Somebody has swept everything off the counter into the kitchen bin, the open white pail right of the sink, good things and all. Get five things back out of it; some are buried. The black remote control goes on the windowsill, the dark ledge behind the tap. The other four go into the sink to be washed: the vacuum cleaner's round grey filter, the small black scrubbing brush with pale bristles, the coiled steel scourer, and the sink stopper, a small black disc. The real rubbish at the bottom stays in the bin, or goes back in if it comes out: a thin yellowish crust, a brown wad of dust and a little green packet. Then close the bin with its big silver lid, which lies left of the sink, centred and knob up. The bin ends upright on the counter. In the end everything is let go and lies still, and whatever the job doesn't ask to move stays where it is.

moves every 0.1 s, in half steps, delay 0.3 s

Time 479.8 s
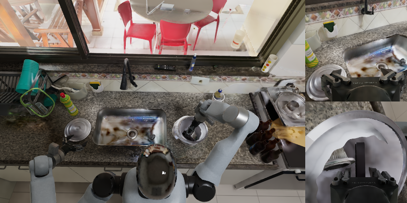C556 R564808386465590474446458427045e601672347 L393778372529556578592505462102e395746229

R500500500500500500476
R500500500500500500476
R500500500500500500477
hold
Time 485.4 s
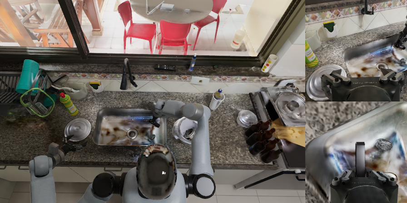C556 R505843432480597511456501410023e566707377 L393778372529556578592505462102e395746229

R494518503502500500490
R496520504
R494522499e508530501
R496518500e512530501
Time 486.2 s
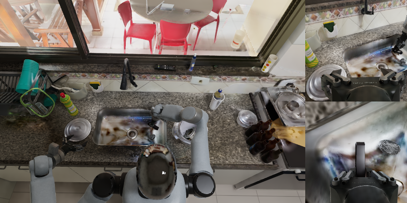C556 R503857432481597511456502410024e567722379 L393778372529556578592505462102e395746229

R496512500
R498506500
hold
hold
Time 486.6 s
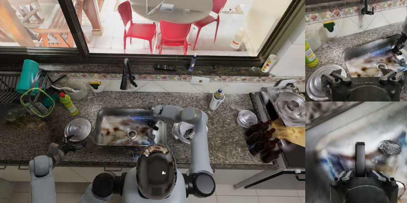C556 R502859432481597511456502410024e567724379 L393778372529556578592505462102e395746229

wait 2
R498500502500500502517
R498500502500500500517
R500500500500500500515
R500500498500500500505
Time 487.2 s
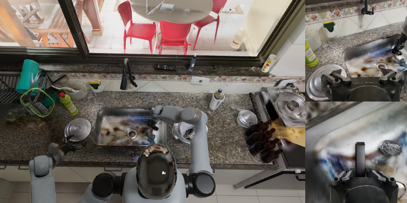C556 R502859432481597512456502410024e566725379 L393778372529556578592505462102e395746229

hold
hold
hold
R512452495
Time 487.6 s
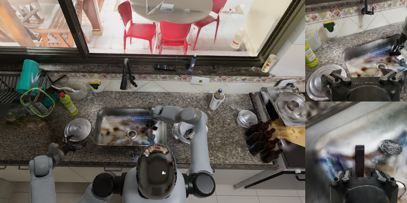C556 R502859432481597512456502410039e567724379 L393778372529556578592505462102e395746229

R521406488
R525380484
R523384468
R525392448
R527396441e536390459
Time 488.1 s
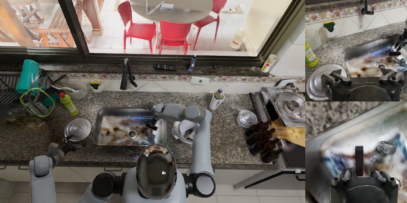C556 R505848431481597512456502410039e572715377 L393778372529556578592505462102e395746229

R528400435502498498500e526388450
R535398439
R533400437
R531398437502500498500e522398426
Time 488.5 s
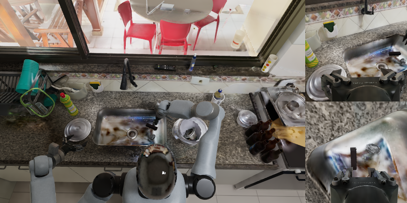C556 R509829423480597511455501411039e580698372 L393778372529556578592505462102e395746229

R529398437e506392415
R533398439
R535400441
R533400439502500498500e504412389
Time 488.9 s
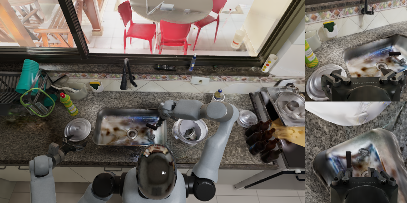C556 R516806409482597513456503410039e587676357 L393778372529556578592505462102e395746229

R529398439e485408377
R535398445506500495500
R523442468
R507482489e493484470
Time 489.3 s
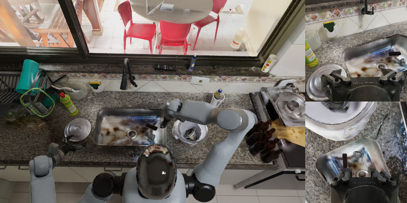C556 R522786396482597513456504410039e590659339 L393778372529556578592505462102e395746229

R502502496e485492493
hold
hold
hold
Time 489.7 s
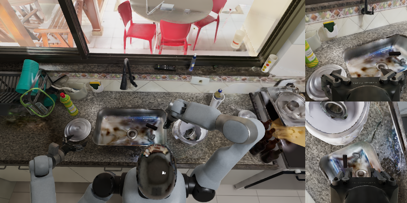C556 R526776391483597515456506411039e590651325 L393778372529556578592505462102e395746229

R528500498502506496528
R558500497501512494528
R574502497503514492520e478476454
R574502497503514490506e462470453
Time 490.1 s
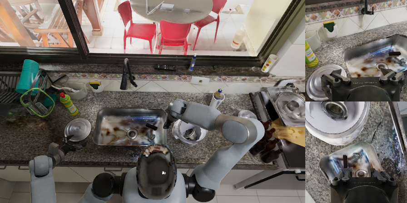C556 R527776391484598515455507411043e589651324 L393778372529556578592505462102e395746229

R576502495503514488500
R574502497503514490500
R574502495503516492500e485486469
R572502498503516492500e477486470
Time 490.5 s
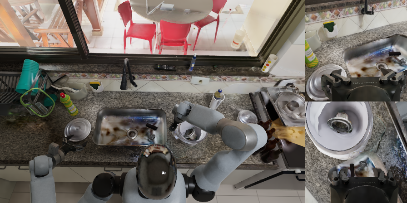C556 R539776390490598518449511415066e586647317 L393778372529556578592505462102e395746229

R574506497503514490500
R572510498503514490500
R568518496503512492500
R564526494501512492500
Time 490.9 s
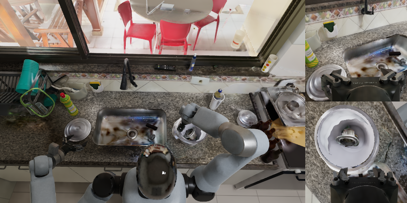C556 R555777390500598521440517422066e584645311 L393778372529556578592505462102e395746229

R560538495501510494500e496502518
R554548495501510494500e498506528
R547558492499508494500
R535564491498506498500
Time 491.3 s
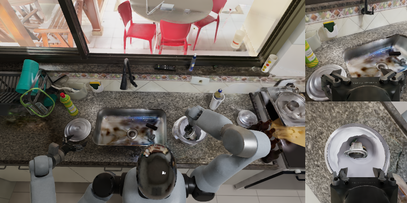C556 R568781390507597523435522428066e585645311 L393778372529556578592505462102e395746229

R525562492
R517554492
R512544495
R508526495e522516520
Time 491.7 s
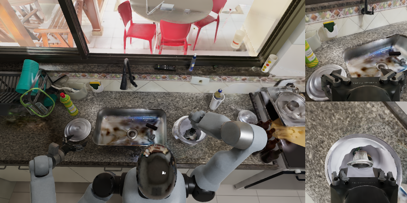C556 R577792389511597524432525431066e586648318 L393778372529556578592505462102e395746229

R506522497e524516518
R502524498
R502524498
R502518498
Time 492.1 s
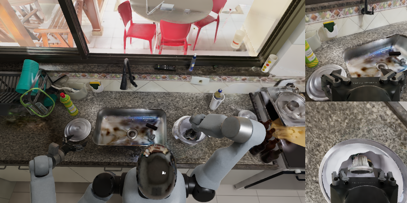C556 R579799389512597523432524431066e589651325 L393778372529556578592505462102e395746229

R502514500
R504514500
R504514500e515512511
R504514500e517512511
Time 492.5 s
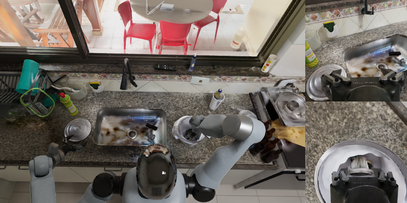C556 R579803388511597523432524431066e591653327 L393778372529556578592505462102e395746229

R502512500
R500506500
hold
hold
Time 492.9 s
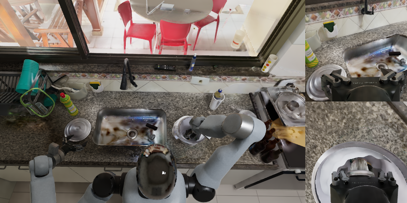C556 R580806388511597523431524431066e593655330 L393778372529556578592505462102e395746229

hold
R503520508502500498500
R505540514
R503532506
R503526508
R503528512
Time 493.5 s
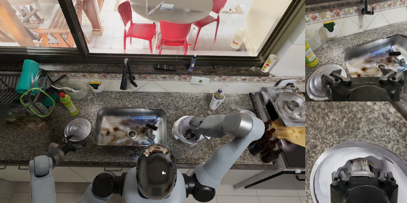C556 R581808389512596524432525431066e593656332 L393778372529556578592505462102e395746229

R505530508
R502518504
R502514504
R503514506e511516513
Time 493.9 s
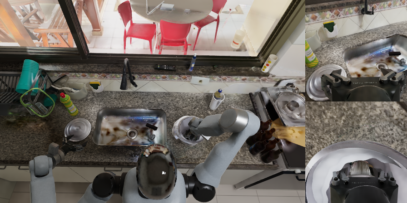C556 R581814391512596523432525431066e593661338 L393778372529556578592505462102e395746229

R503516506502500500500e511516513
R502514504
R500512504
R501512506
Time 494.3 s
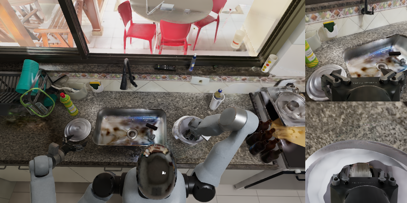C556 R582818391512596524432526431066e594663341 L393778372529556578592505462102e395746229

R501512506
R502508502
hold
hold
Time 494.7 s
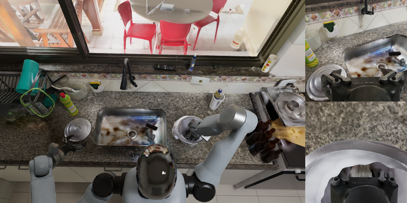C556 R582820392512596524432526432066e595665343 L393778372529556578592505462102e395746229

hold
hold
R500500502500500498460
R500500502500500498460
R500500500500500500460
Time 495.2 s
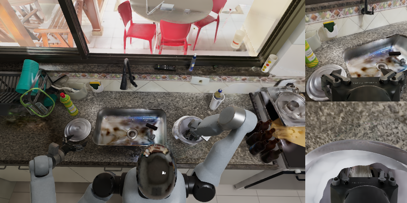C556 R582821392512596524432526432066e595666344 L393778372529556578592505462102e395746229

R500500500500500500460
R500500500500500500460
R500500500500500500460
hold
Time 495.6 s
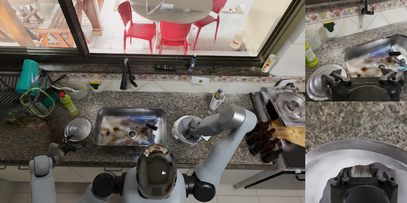C556 R582821392513596524432526432053e595666344 L393778372529556578592505462102e395746229

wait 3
R500486500
R500474500
R500440500
R500412496
R494392499
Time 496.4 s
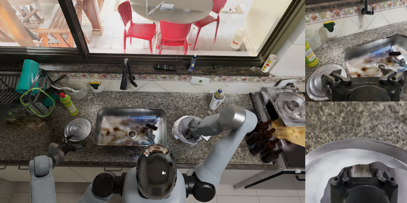C556 R582819393513596524432526432053e595664342 L393778372529556578592505462102e395746229

R487388493
R477388486
R469388485e453446398
R466390483e443452397
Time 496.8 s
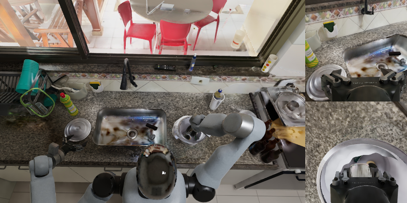C556 R581805391513596523432525431053e594656331 L393778372529556578592505462102e395746229

R473390484
R483434491
R494476503
hold
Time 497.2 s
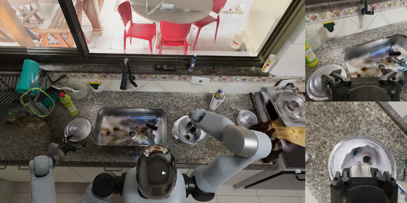C556 R575780387512597523432525431053e586645309 L393778372529556578592505462102e395746229

hold
R472500506498504502490
R445498515496506504490
R432496524498504504490
R432498526498506504490
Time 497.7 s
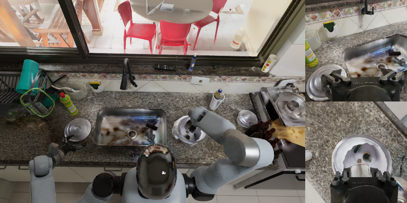C556 R573775387512596524431525432053e583643303 L393778372529556578592505462102e395746229

R434500524496506504490
R434500524496504504490
R434502524496506504490
R432504524496506504490e482510542
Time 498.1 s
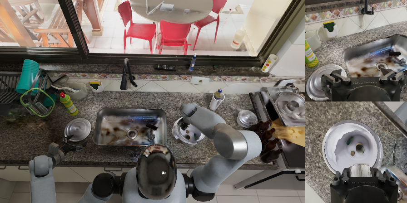C556 R559775390509597521427521435053e575643309 L393778372529556578592505462102e395746229

R434508524496506504490e494514547
R430512522497506506490
R432516522497506506490
R434518522497506506490e492520551
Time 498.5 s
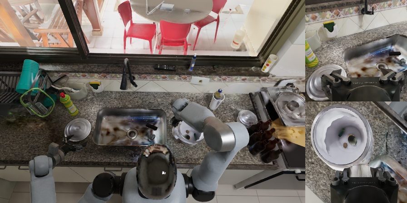C556 R546775394507598517423516439053e568644317 L393778372529556578592505462102e395746229

R436522522497506506490e505526558
R431526518497506508490
R436530520497508506490
R440534521497508506490e495534561
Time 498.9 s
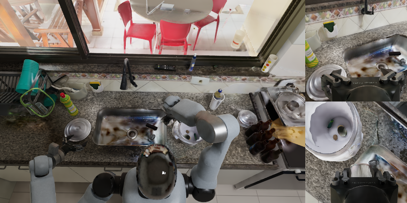C556 R534778398504599515419512442053e565646325 L393778372529556578592505462102e395746229

R441540519495506507490e510542567
R439544515495506509490
R445548515495508509490
R451550514497508506490e510552563
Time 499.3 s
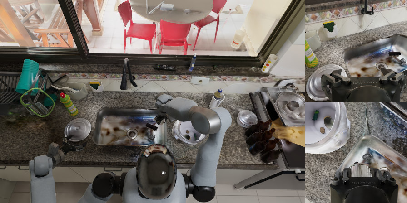C556 R520785402500599512415506447053e562652337 L393778372529556578592505462102e395746229

R455556514497508506490e514558565
R453558510495508509490
R461562510495508509490
R467564511497506506490e515566557
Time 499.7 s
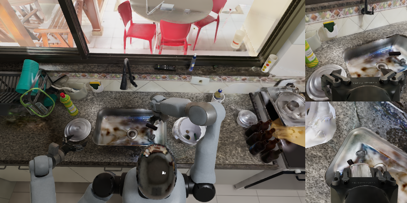C556 R510795405496600509412501452053e562662349 L393778372529556578592505462102e395746229

R471566509497506506490e523574558
R468566505495508509490
R472568506495508507490
R475568508497508506490e516578545
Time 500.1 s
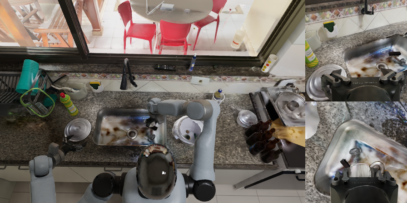C556 R503807407492599506410496456053e563673360 L393778372529556578592505462102e395746229

R477570508497508506490e526588546
R472568504495508509490
R472566506495508507490
R475568508497506506490e511584529
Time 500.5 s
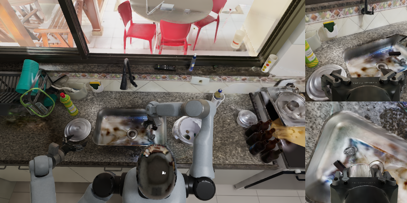C556 R498821408488599504408491461053e565687369 L393778372529556578592505462102e395746229

R476570506496506504490e518594526
R476570502495508507490
R476568506497506506490
R482570506498506504490
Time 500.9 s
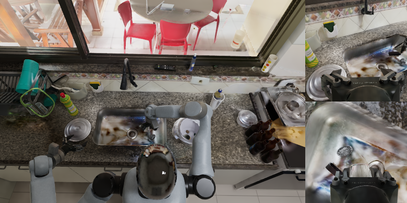C556 R493834409484599502407486465053e566702375 L393778372529556578592505462102e395746229

R486566503e507580509
R490556503e513578507
R488544499
R494524501
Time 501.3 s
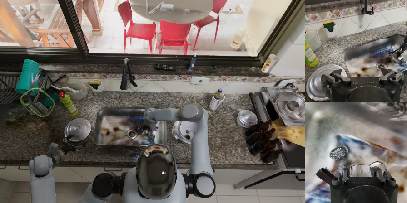C556 R489848410482598501406483469053e566716378 L393778372529556578592505462102e395746229

R496520500
R496522502
R498524500e504532500
R498520502e508530499
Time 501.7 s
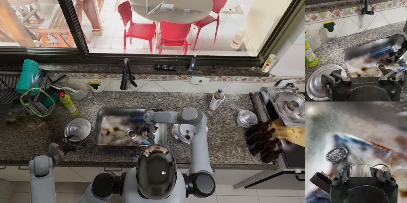C556 R488855410481598500406482470053e566726379 L393778372529556578592505462102e395746229

R496516500
R498512502
R498512500
R498514498
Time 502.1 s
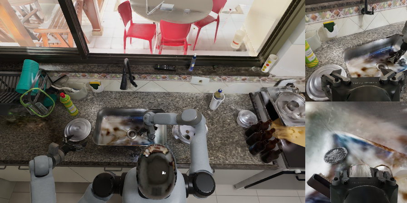C556 R487860410481598501406482470053e566731379 L393778372529556578592505462102e395746229

R498514500
R500508500
hold
hold
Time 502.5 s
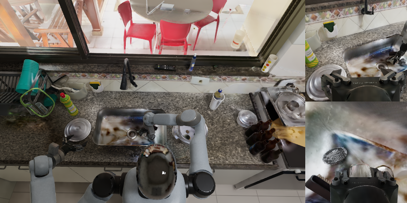C556 R487862410481598501406482470053e566733379 L393778372529556578592505462102e395746229

hold
R500500502500502502518
R500500502500502502518
R502502500500500500516
R500502498500500500506
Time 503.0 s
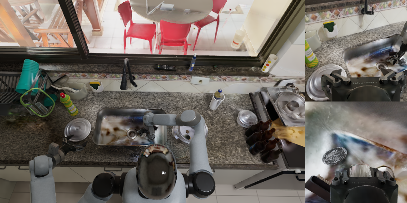C556 R487862411481598501406482470053e565733379 L393778372529556578592505462102e395746229

hold
hold
hold
R510452499
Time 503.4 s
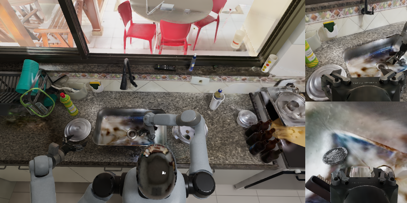C556 R487863411481598501406482471069e566733379 L393778372529556578592505462102e395746229

R520404498
R530376501
R537380491
R546388476504498500500
R550390473508500499500
R551392467506500499500
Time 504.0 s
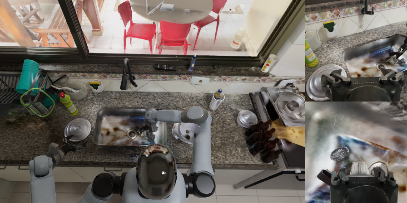C556 R492845410480598501406481471069e574720377 L393778372529556578592505462102e395746229

R551392467506500497500
R552392471508500497500
R550392471508500499500
R552392471506500499500
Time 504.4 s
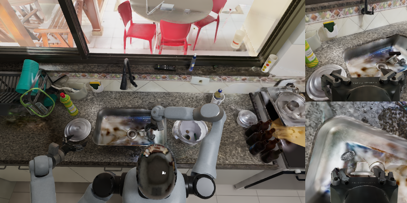C556 R501826405481598504406483471069e586705373 L393778372529556578592505462102e395746229

R551392469506500499500
R552392471508500499500
R552392471508500499500
R552392471508500499500e548438409
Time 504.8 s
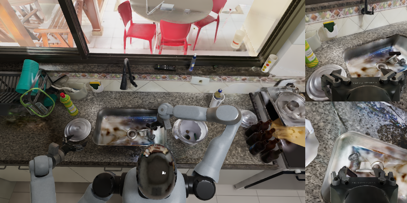C556 R511805399483598508405485472069e599691362 L393778372529556578592505462102e395746229

R552392473508500499500e544442406
R535434487
R512478499
hold
